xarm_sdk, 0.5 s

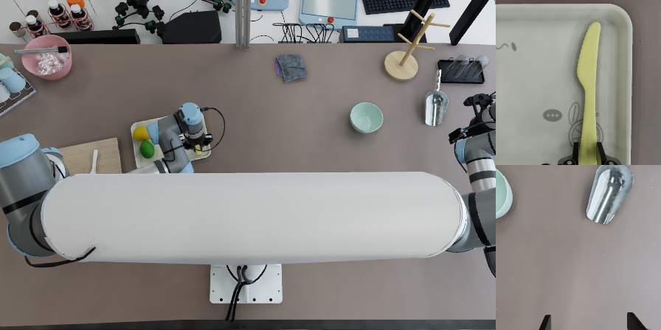R 413 -793 209, 2 5 -100, 18 -98 -4, 88. L 467 194 24, 1 0 -100, 21 -98 0, 24. Camera -187 21 1591, 35 -2 -94, -2 -100 1
right.set_servo_cartesian([413.2, -793.0, 208.8, -177.6, -1.9, 10.4])
right.set_gripper_position(850)
left.set_servo_cartesian([467.0, 194.4, 23.8, 179.9, -0.4, 12.3])
left.set_gripper_position(231)

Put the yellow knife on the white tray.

left.set_servo_cartesian([467.5, 192.3, 23.1, 179.9, -0.4, 12.3])
left.set_gripper_position(368)
